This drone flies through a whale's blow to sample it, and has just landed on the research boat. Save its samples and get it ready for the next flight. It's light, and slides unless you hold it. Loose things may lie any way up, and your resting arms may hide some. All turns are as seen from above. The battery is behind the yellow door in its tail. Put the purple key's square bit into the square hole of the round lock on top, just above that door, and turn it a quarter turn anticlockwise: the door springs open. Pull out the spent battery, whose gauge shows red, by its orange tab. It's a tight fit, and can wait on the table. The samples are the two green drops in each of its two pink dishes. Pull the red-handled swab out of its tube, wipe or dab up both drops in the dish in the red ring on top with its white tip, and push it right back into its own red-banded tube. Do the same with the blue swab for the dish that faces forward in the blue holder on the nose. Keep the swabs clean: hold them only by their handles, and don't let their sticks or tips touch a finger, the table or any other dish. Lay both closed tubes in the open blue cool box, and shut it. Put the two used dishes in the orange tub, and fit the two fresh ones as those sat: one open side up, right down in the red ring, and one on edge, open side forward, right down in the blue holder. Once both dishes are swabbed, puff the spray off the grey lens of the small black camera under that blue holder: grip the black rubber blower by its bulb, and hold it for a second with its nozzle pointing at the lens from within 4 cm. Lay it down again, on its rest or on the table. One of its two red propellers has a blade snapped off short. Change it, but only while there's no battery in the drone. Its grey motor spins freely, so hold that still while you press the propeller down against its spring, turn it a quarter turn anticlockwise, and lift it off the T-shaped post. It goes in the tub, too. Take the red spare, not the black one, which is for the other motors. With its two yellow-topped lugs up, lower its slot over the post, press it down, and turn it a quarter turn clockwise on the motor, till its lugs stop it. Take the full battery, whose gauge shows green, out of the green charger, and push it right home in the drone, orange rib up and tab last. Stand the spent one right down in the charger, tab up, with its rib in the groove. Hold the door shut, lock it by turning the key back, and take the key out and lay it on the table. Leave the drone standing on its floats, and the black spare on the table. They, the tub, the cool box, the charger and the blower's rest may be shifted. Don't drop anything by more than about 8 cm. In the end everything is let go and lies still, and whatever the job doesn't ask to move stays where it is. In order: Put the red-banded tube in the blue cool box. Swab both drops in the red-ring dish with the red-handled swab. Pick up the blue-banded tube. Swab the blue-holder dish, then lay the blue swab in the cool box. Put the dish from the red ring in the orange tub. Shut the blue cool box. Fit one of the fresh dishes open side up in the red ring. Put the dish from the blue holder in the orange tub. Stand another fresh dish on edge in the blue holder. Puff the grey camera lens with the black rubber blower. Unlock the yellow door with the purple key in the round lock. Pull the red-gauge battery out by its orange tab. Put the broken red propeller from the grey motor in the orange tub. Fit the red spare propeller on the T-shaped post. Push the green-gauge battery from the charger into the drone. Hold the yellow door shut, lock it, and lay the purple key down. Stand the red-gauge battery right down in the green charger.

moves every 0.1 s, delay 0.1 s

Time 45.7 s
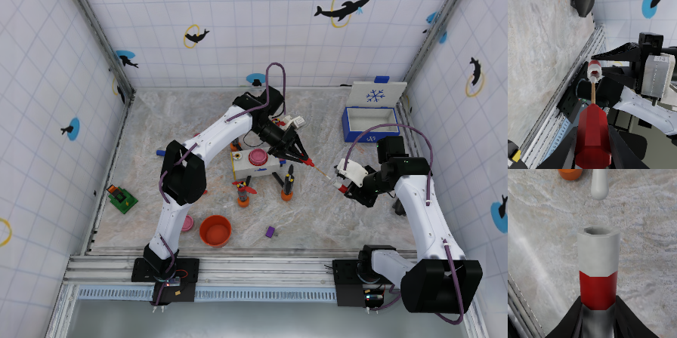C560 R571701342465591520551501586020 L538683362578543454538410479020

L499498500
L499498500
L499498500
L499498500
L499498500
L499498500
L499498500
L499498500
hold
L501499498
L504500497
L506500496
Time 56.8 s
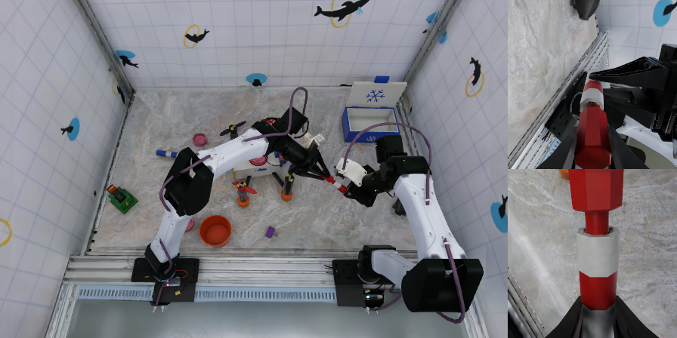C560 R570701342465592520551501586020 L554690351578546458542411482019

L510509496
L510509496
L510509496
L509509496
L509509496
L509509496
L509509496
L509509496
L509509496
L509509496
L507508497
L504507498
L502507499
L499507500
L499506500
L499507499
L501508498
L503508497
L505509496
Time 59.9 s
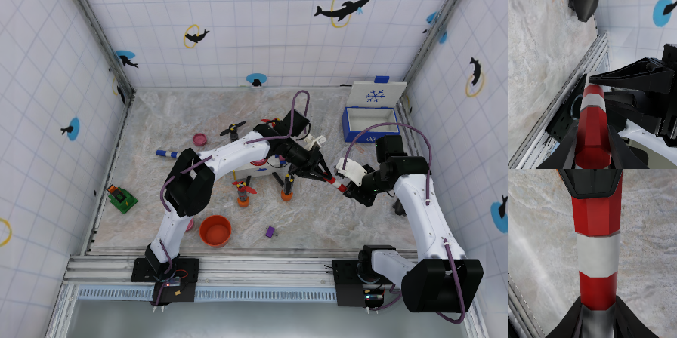C560 R570701343464591521551501586020 L556691351579545459541411480019

L504508496
L504508496
L504508496
L504508496
L504508496
L504508496
L504508496
L503505497500501501523
R500500500 L502503499500500500523
L501503499500501500519
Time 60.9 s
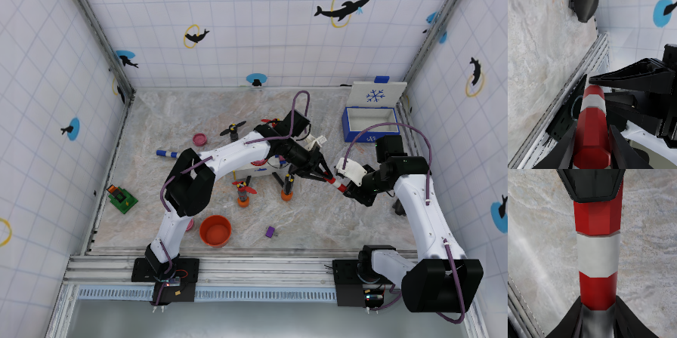C560 R569700343463591521551501586020 L558691348579545458540411478040

R502501498 L496504507
R503501498 L481499518498497502500
R503502498 L469493525497497502500
R503502498 L459487530497497502500
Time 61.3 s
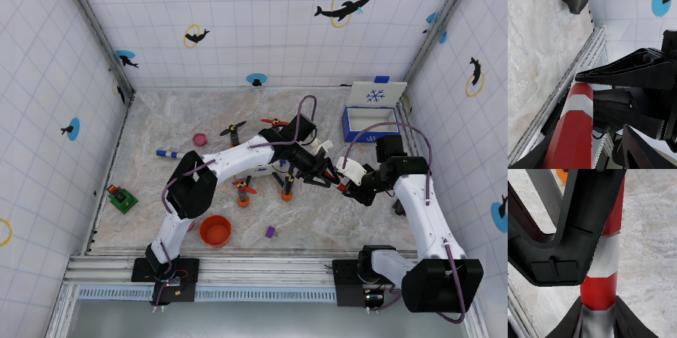C560 R569700343463590521551501586020 L558691347578545457539411477041

R503501498 L451480531497498502500
R512499511501499496490 L454475527498495503500
R521497524504498494490 L458472521498492505500
R528495534506496493490 L461473516497489507500
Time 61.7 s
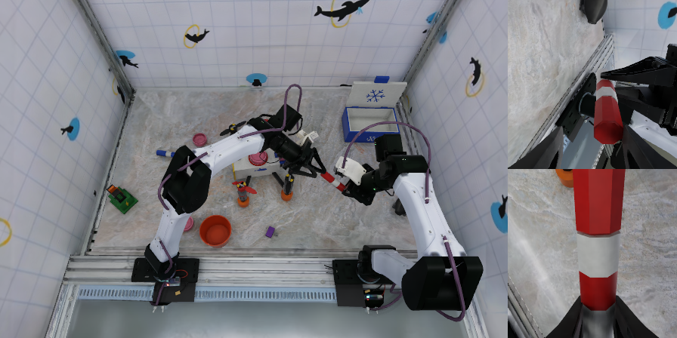C560 R570701345463591520551501586020 L549691355578548460544412481041

R530496538508495492490 L460476518498487509500
R529497541509493491490 L458483522496484511500
R527499543509492490490 L457491524495482513500
R528499545510492490490 L456497524494481515500
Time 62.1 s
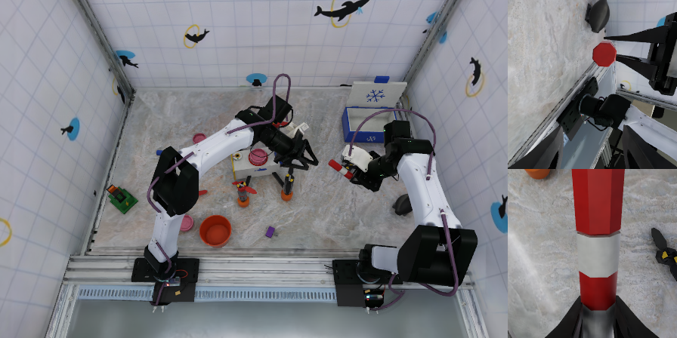C560 R577700355468592521549497587020 L543685359579552468550415483041

R528500546510492490490 L455499523493481515500
R529500546510492489490 L454498522493481515500
R529501546510493489490 L453499522493481514500
R529501546510493489490 L452498521494481514500
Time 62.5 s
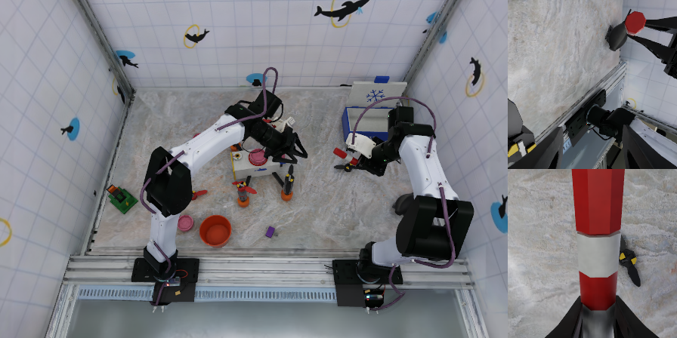C560 R585701370474593525542487590020 L534686366576562480562422495041

R530501546510493489490 L452499520494481514500
R531501547510493489490 L451499519494481514500
R531501547510494489490 L450500518494480514500
R531502546509494489490 L449500517494480514500
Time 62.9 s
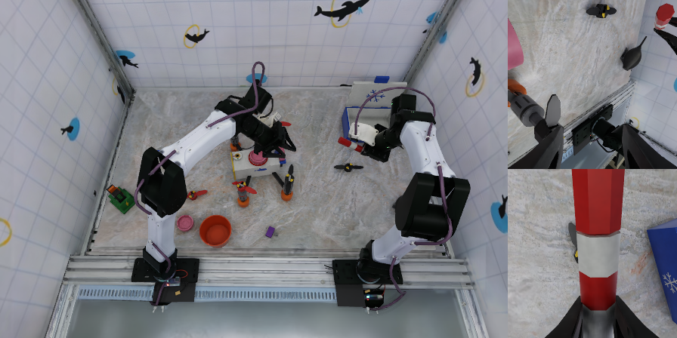C560 R592703383479593530536478591020 L526687372571569490570429506041

R531502546509494489490 L448500516494480514500
R531502546509494489490 L448500515494480513500
R532503545509494489490 L448501514494480513500
R532503545509494488490 L447501513494480513505
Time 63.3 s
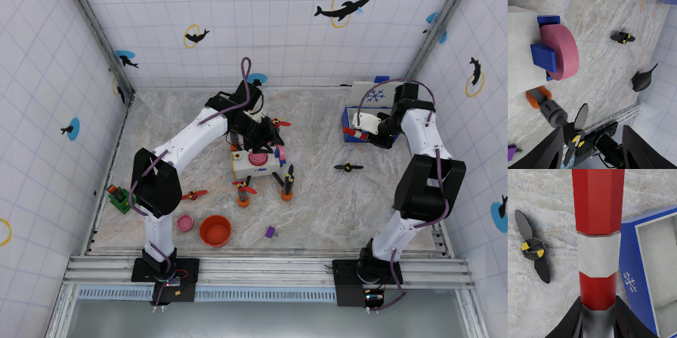C560 R598704395484592534530471591020 L518688376566575498574435517041

R533504545509494488490 L446501512494480514505
R533504546509494488490 L446501511494480514500
R533504546509495488490 L445501510494480514500
R533505545509495488490 L444500510494480513500
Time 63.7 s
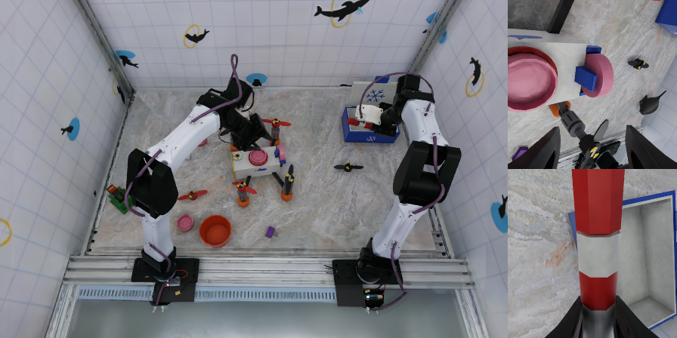C560 R605706408489591540522463590020 L509690381557582506577444530045

R533505544509495488490 L444499509495480513500
R534508544509494488490 L442498509495479513500
R534511544509493486490 L442498507495479514500
R533513541509493486490 L443499506495480513500
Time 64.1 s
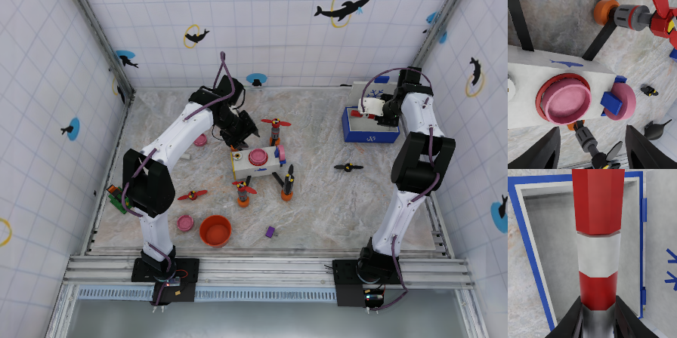C560 R611708422494589545514456589020 L499691386547587513577452543045

R526509528507495489490 L439500506495478514500
R520503516505497492490 L435500506495477515500
R516497509504499494490 L442499503495480513500
R515496508504500495490 L440501501494480514505
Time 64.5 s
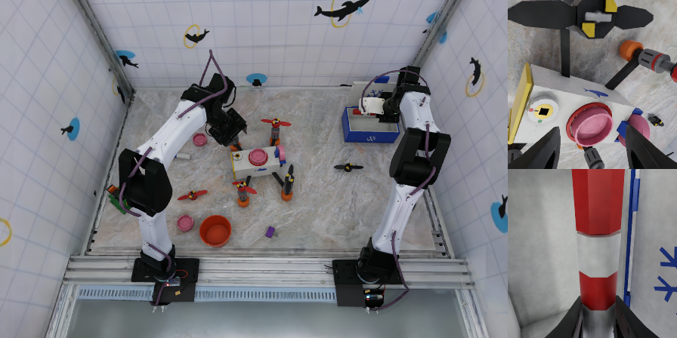C560 R615712428497588548506452587020 L487693390534592519572462557045

R514497508504500495490 L438503501494478515505
R514498507504500495490 L444502499494481513500
R512498506503500496490 L441505499494480514500
R508500504 L438509499493479515500
